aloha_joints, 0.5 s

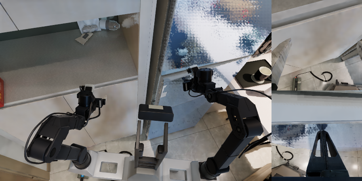R joints 15 100 -57 -8 5 -6, 418 -200 353, 74 32 -59, 40 -92 1, 0. L joints -10 75 -16 -30 10 -6, 292 291 324, 84 0 -54, 0 -100 0, 100. Camera -172 42 1098, 56 4 -83, 8 -100 1
[-0.180, 1.311, -0.280, -0.523, 0.179, -0.097, 0.99, 0.268, 1.737, -0.995, -0.145, 0.090, -0.101, 0.00]

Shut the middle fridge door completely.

[-0.180, 1.311, -0.280, -0.523, 0.179, -0.097, 1.00, 0.294, 1.821, -1.076, -0.176, 0.060, -0.069, 0.00]
